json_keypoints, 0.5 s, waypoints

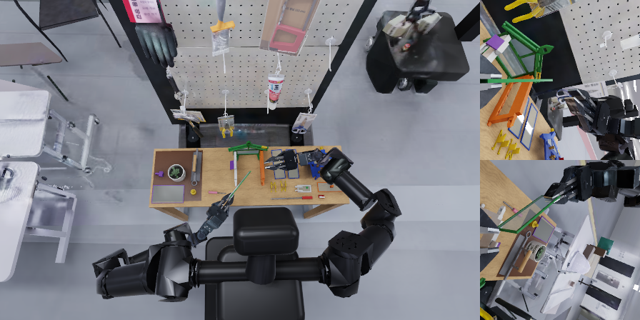R 400 -84 278, -10 95 -29, 91 20 37, 15. L 272 87 229, 79 -59 -16, -61 -76 -23, 4. Camera 63 48 1354, 32 -1 -95, -3 -100 0
{"right": {"points": [411.6, -197.8, 313.3, 384.3, -87.2, 271.7, 415.9, -80.1, 284.6]}, "left": {"points": [176.7, 157.5, 248.4, 264.2, 77.4, 226.6, 279.0, 95.7, 232.1]}}

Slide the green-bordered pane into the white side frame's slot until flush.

{"right": {"points": [504.1, -147.6, 347.5, 482.8, -57.3, 268.8, 522.8, -54.7, 271.2]}, "left": {"points": [77.8, 82.3, 174.2, 192.5, 58.4, 146.3, 195.0, 78.2, 147.1]}}
